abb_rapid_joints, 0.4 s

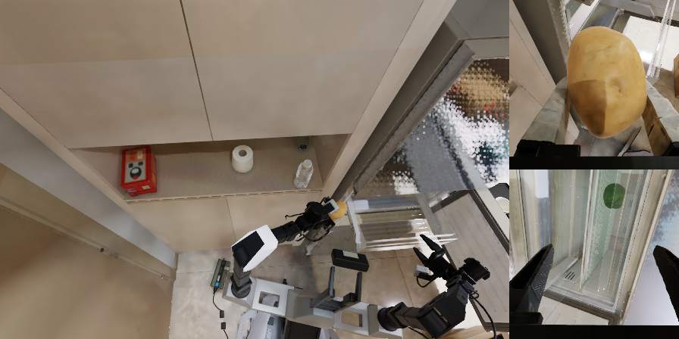R joints -47 73 -39 13 70 -139, 262 -359 281, 81 49 -33, 27 19 94, 92. L joints -48 91 -65 -8 0 6, 306 -4 334, 56 -72 -40, -78 -62 1, 60. Camera -123 249 1311, 50 10 -86, 19 -98 0
T_ROB_R: MoveAbsJ [-46.5,72.8,-39.3,12.6,70.2,-139.1], vmax, fine, tool0;
T_ROB_R: g_MoveTo 91.8;
T_ROB_L: MoveAbsJ [-47.9,91.3,-65.4,-8.1,-0.5,5.9], vmax, fine, tool0;
T_ROB_L: g_MoveTo 59.6;

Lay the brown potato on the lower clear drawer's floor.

T_ROB_R: MoveAbsJ [-35.4,61.4,-38.5,12.4,63.5,-128.5], vmax, fine, tool0;
T_ROB_R: g_MoveTo 101.0;
T_ROB_L: MoveAbsJ [-52.7,101.1,-72.6,-11.6,-2.8,7.2], vmax, fine, tool0;
T_ROB_L: g_MoveTo 19.1;
